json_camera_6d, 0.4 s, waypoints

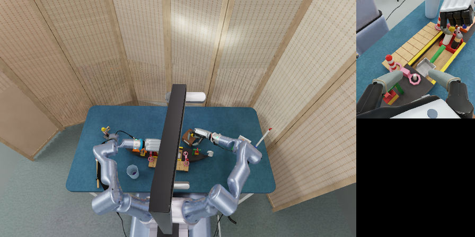R 85 152 1287, -68 71 21, -56 -68 47, 38, tips 3 69 132, 5 129 139, -7 87 84, -25 86 81, -44 91 80. L -147 216 1358, 9 38 92, 100 1 -10, 19, tips -1 72 135, 1 116 142, 11 83 87, 29 83 82, 48 89 80. Camera 1333, 2 -55 -83
{"right": {"position": [0.085, 0.152, 1.287], "rotation": [-0.473, -0.197, -0.858, -0.564, -0.681, 0.467], "gripper": 0.038, "thumb": [0.003, 0.069, 0.132], "index": [0.005, 0.129, 0.139], "middle": [-0.007, 0.087, 0.084], "ring": [-0.025, 0.086, 0.081], "little": [-0.044, 0.091, 0.080]}, "left": {"position": [-0.147, 0.216, 1.358], "rotation": [0.043, -0.924, 0.380, 0.995, 0.005, -0.099], "gripper": 0.019, "thumb": [-0.001, 0.072, 0.135], "index": [0.001, 0.116, 0.142], "middle": [0.011, 0.083, 0.087], "ring": [0.029, 0.083, 0.082], "little": [0.048, 0.089, 0.080]}}

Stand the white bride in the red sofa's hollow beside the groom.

{"right": {"position": [0.085, 0.152, 1.287], "rotation": [-0.473, -0.197, -0.859, -0.564, -0.681, 0.467], "gripper": 0.043, "thumb": [0.003, 0.070, 0.132], "index": [0.005, 0.129, 0.139], "middle": [-0.007, 0.087, 0.084], "ring": [-0.025, 0.086, 0.081], "little": [-0.044, 0.091, 0.080]}, "left": {"position": [-0.152, 0.222, 1.358], "rotation": [0.045, -0.925, 0.378, 0.996, 0.011, -0.091], "gripper": 0.000, "thumb": [-0.001, 0.072, 0.135], "index": [0.001, 0.116, 0.142], "middle": [0.011, 0.083, 0.087], "ring": [0.029, 0.083, 0.082], "little": [0.048, 0.089, 0.080]}}
